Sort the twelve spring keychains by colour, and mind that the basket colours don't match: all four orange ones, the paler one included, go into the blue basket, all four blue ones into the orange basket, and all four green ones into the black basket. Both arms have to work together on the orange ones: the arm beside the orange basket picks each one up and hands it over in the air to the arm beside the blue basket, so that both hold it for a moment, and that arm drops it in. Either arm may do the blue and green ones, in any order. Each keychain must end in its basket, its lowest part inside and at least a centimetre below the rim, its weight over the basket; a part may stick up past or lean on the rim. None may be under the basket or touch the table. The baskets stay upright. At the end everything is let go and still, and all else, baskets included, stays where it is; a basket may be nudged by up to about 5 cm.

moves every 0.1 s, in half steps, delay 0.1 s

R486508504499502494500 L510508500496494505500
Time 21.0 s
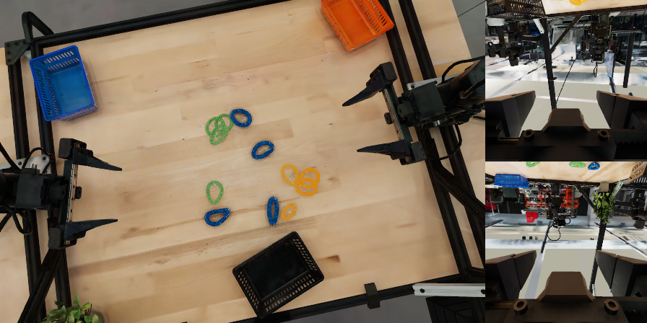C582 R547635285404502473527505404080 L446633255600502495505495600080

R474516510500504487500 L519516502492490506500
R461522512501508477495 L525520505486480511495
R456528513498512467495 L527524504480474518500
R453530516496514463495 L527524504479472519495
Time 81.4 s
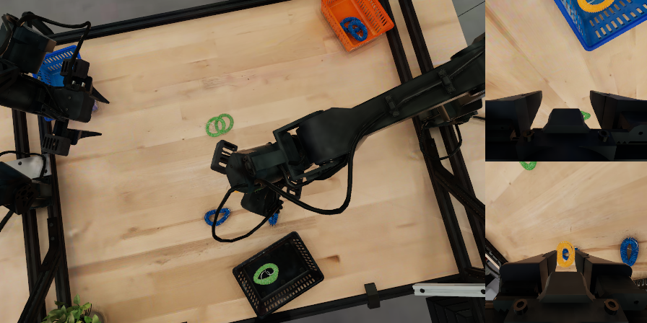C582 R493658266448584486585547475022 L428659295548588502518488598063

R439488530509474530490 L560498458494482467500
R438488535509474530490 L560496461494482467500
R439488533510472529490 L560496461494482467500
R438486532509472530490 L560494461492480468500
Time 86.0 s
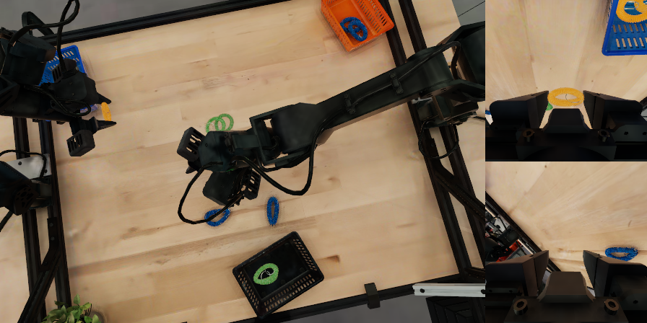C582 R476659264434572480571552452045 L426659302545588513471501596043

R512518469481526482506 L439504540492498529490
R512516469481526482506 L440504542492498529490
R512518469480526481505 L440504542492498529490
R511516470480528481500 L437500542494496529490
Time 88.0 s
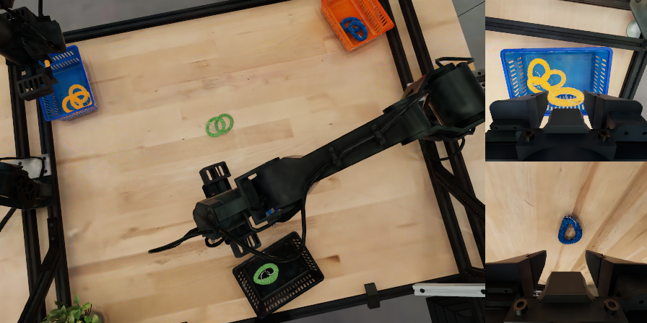C582 R483669246453586482540503408052 L395660323499600501468499595043

R501506496497504497500
R501506498
hold
hold
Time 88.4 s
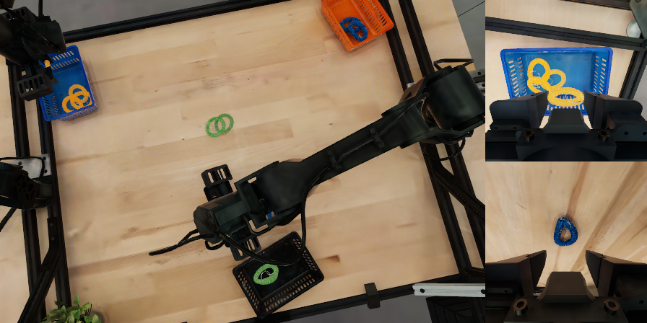C582 R483670245453587482538501408052 L395660323499600501468499595043

hold
R497520500 L500516500
R494538498 L500530500499500502490
R497542497 L498544499
R499534502 L500550500
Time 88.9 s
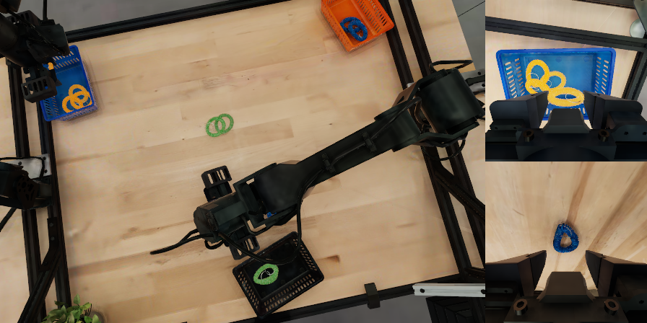C582 R483675245454587482538501408052 L395665323499600500468500595043

R499518502 L500544500
R499510502 L501534498
R500506500500500500460 L500520500500500500514
R500504500500498500460 L500512500500500500513
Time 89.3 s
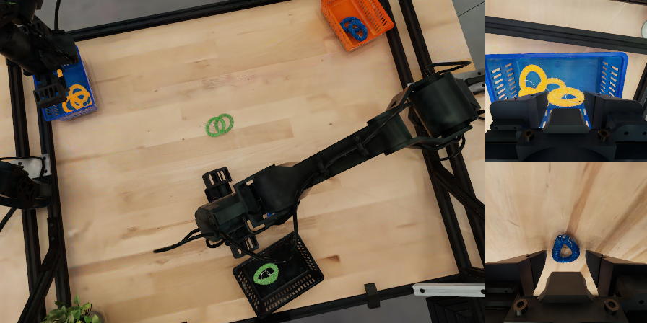C582 R483678245453587482538501408040 L395672323499600500468499595043

R500502500500498500460 L500502500500500500512
R502502501500500500464 L500496497
R502490501500500500464 L500484497
R502480501501500498464 L500472500
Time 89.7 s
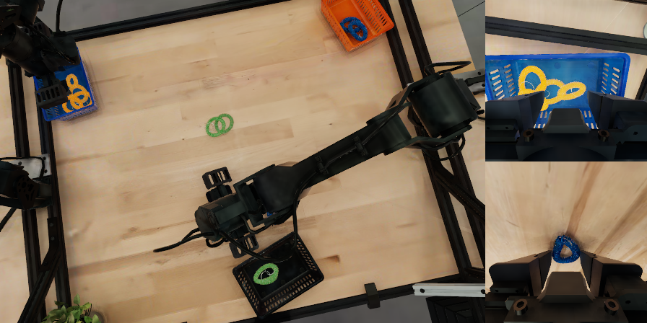C582 R483678245454587482538501408037 L395671323499600500468499595055

R501458498 L500462500
R503444500 L500458497
R502434501 L501454498
R500430500 L498454499
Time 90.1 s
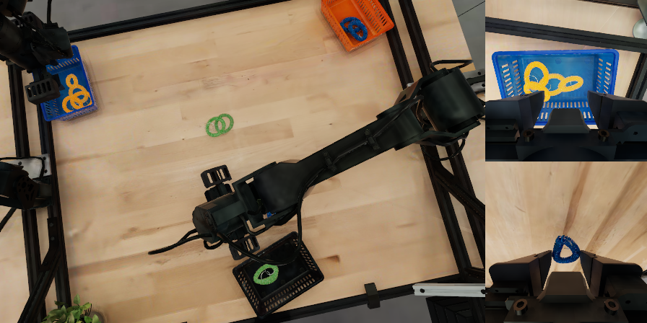C582 R483668245454587482538501408037 L395663323499600500468499595055

R501458498 L500472500
R500484500 L500492500
hold
hold
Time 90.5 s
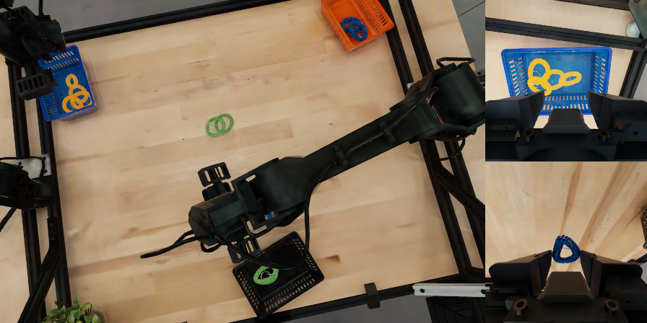C582 R483663245454587482538501408037 L395659323499600500469499595055

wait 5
R510500513 L518500494
R520500526 L534502489
R531498544506496499490 L552506483
R538496552511494499490 L560506480
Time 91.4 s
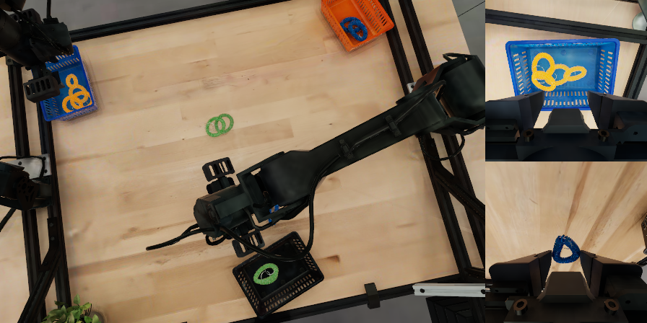C582 R487663250454587483539502408037 L401660321498600500469499595055

R541498557514492499490 L566506479
R541500557513492497490 L568506480
R543498555511492496490 L568506480
R541496557511492496490 L568506480500500497500
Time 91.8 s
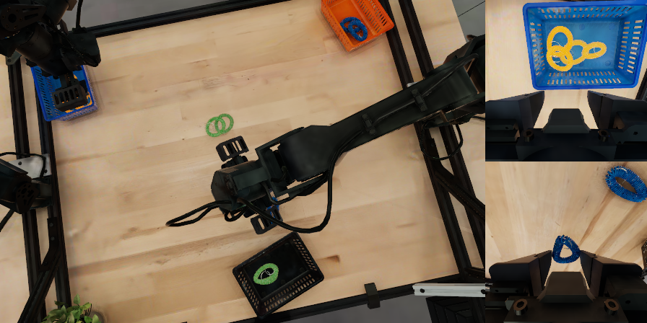C582 R495662261457589487545509411037 L415661317498600500469499595055

R543498558511492496490 L568506480500500497505
R541496557513490497490 L569508479498500499505
R541498557511490496490 L569508479
R541498557511492496490 L569506482
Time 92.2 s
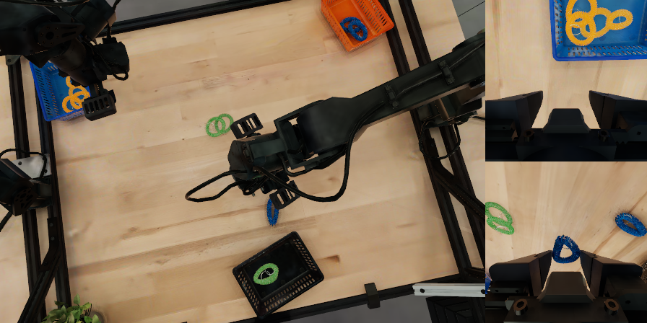C582 R503661272461592492551514415037 L428663313498600500469499595060

R543498555509492495490 L566506479
R543498558511490493490 L568506480
R541496557511490493490 L568508480500498497500
R543500558511490493490 L568506480
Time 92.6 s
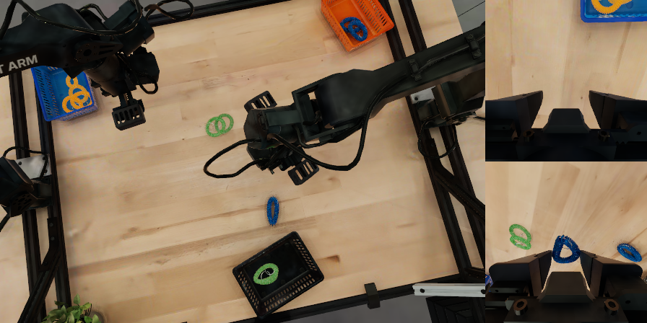C582 R512661284465594496557518420037 L441665309498600501469499595060

R543498555508490494490 L568506480
R544498557508490494490 L569506479
R541496557508490494490 L568508480500500500505
R543498558508490494490 L568506480500500500505
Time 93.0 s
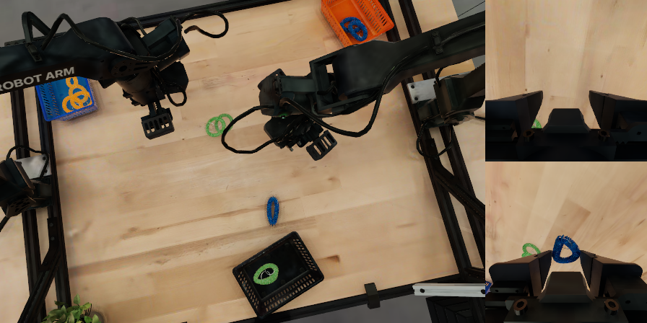C582 R520660295470595499563519425037 L455667305499600501468499595061

R541498557506490492490 L568506480
R541496557508490494490 L567506477
R543498555508490491490 L568506480
R543498555506488492490 L568504480498498499500
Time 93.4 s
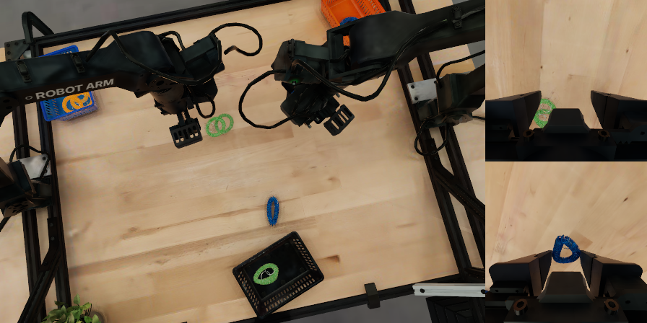C582 R529659307475597501569519430037 L468668300499600501468499595064

R541496557506488492490 L562506481
R541496557506488492490 L559506481
R544496557505490491490 L547508487
R543496555504490493490 L534508489
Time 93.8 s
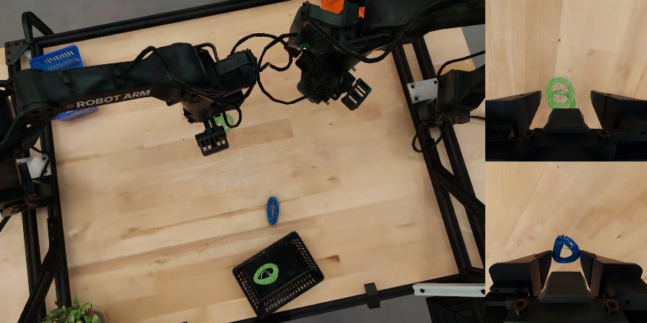C582 R537659318481598503576517437037 L480670297499600501467499595064

R541496557504488493490 L517506495
R543498555505488491490 L506502499
R541496557505488491490
R543496555502488491490
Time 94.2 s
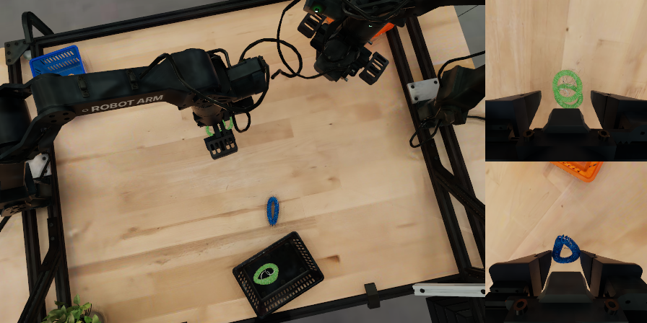C582 R546658329487599503582513444037 L482671296499600501467499594064

R541494557502490491490
R543496555502488491490
R544496557500488490490
R543496558500488490490
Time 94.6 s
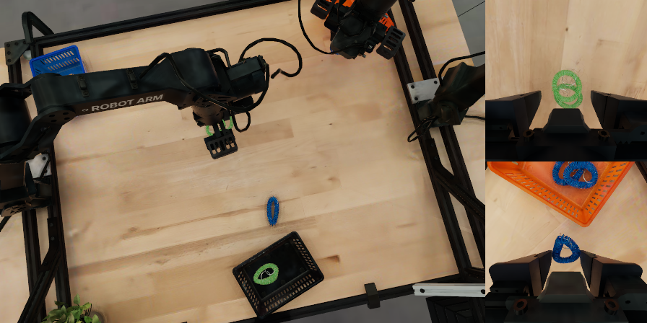C582 R554657341492600502586508450037 L482671296499600501467499594064

R540496556501488493490
R536498550501490493490
R526498534499492494490
R520500526499494494490
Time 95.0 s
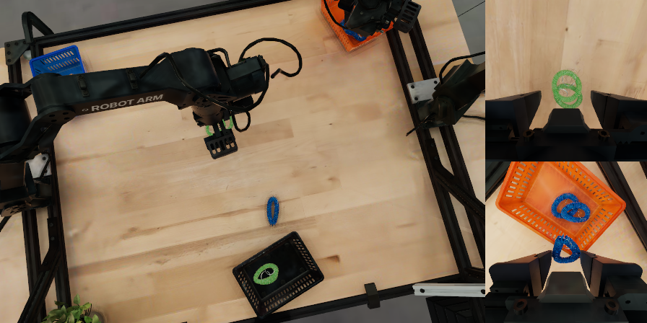C582 R562657350497600502590503457037 L482671296499600501467499594064

R518502525
R518504525500496497490
R515504520
R510502516500498497490
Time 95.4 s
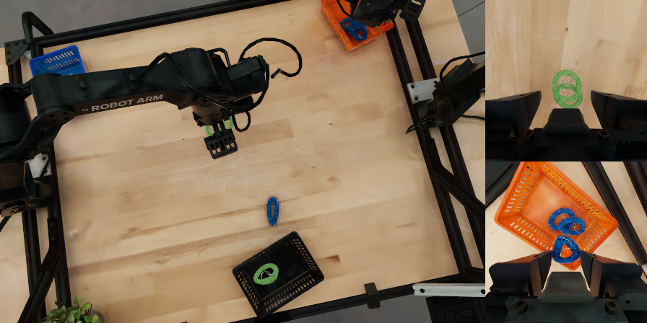C582 R565657355499600501592501460037 L482671296499600501467499594064

R508502512
R507500511
R508502509
R505502509
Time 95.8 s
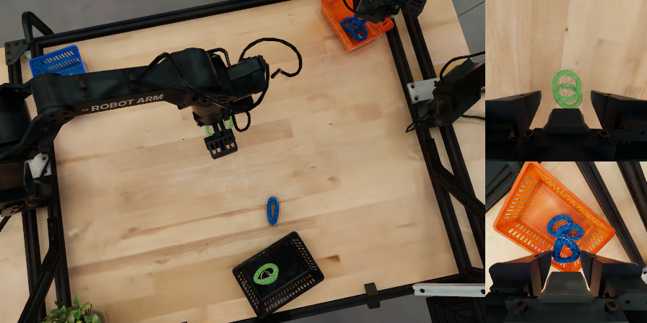C582 R566658357500600500592500460037 L482671296499600501467499594064

R505502509
R505500509
R504500508
R502500504
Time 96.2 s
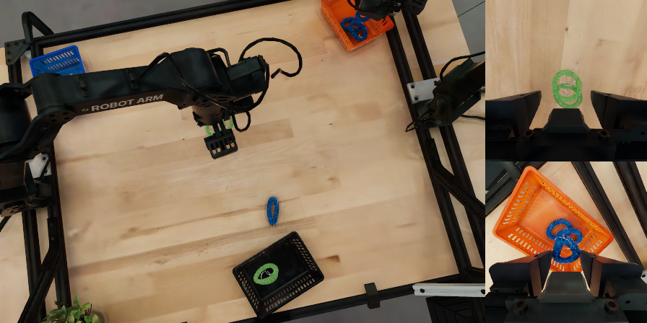C582 R567658358500600500592500460037 L482671296499600501467499594064

hold
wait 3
L501518498
L501536498
R500512500500498500490 L498540499
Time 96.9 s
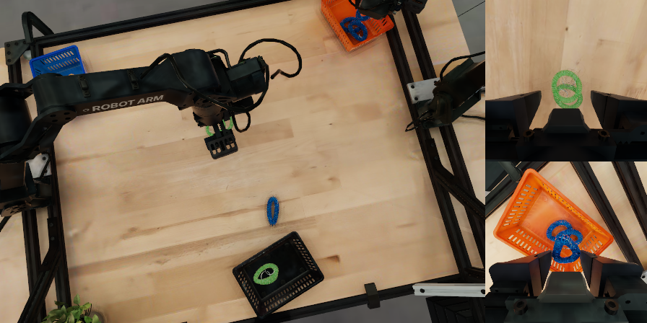C582 R567658358500600500592500460037 L482674296499600501467499594064

R500522503 L498532499
R500532500 L502518501
R500538500 L500514500
R500532500 L500506500500500500460
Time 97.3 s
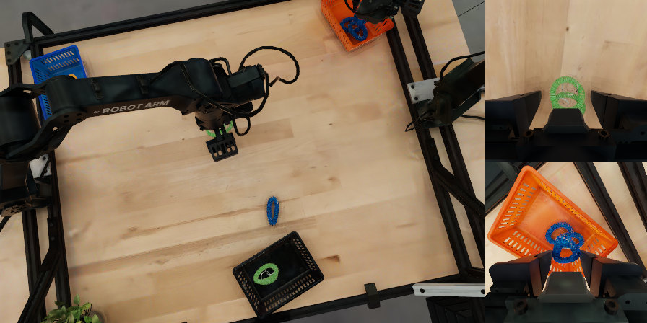C582 R567664359500600501592500461037 L482679296499600501467499594064

R498526499 L500504500500500500460
R498516499500500500514 L500504500500500500460
R500510500500500500509 L498502499500500500460
R500502500500500500508 L497492500500500500460
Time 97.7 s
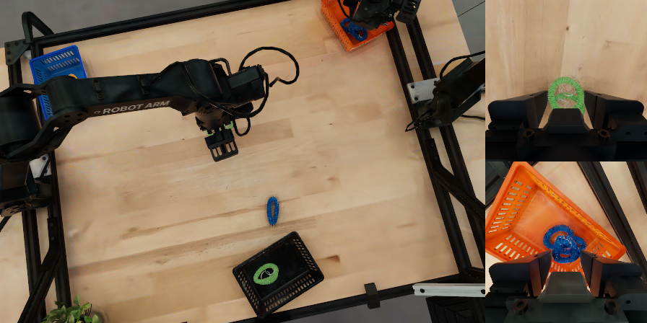C582 R567667359500600501592500461045 L482679296499600501467499594045

R500496500 L498480499500500500460
R500480497 L498460499
R500466497 L500444500
R500454500 L499436502
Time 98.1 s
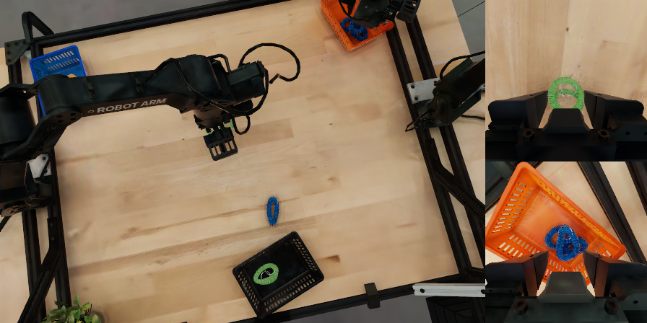C582 R567664359500600501592501461045 L482672296499600501467499594045

R501450498 L498434499
R501466498 L500458500
R501488498 L498486499
hold
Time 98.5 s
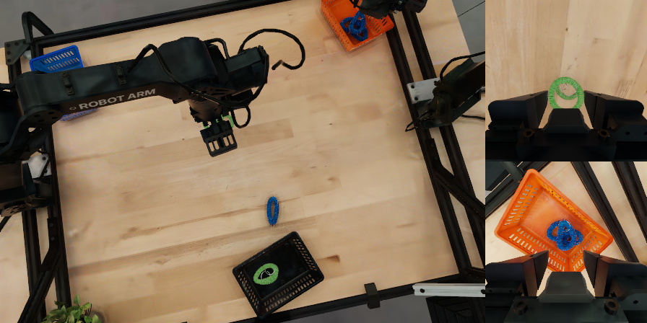C582 R567657358500600501592500461045 L482664296499600501467499594045

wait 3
L507500485498504499490
L513498472500506497490
L521496452499514494490
L527494445498520490490
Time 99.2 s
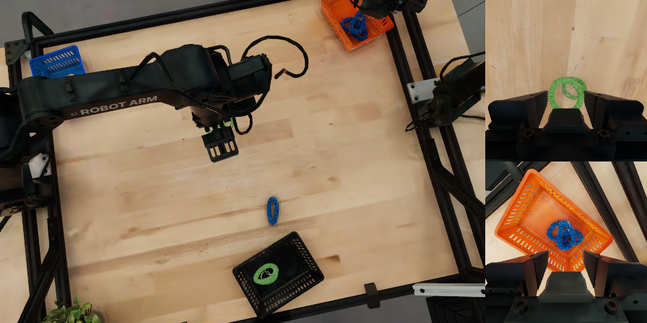C582 R567657358500600501592500461045 L484664291501600501471499596045

L529494439497524487490
L529494439497526487490
L529494439497526487490
L528494440496524489490
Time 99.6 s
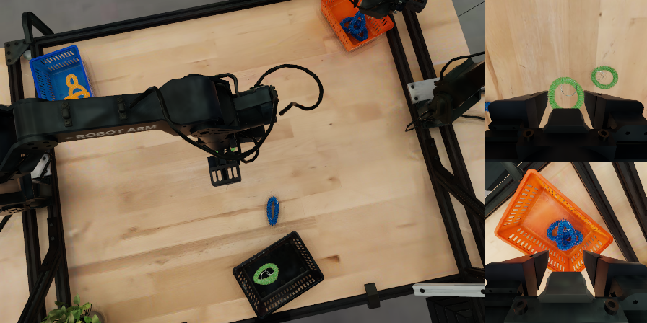C582 R567657358500600501592500461045 L490663279509600498488503599045

L531494437497524487490
L529494436497524487490
L529492439497526487490
L528492440497524487490
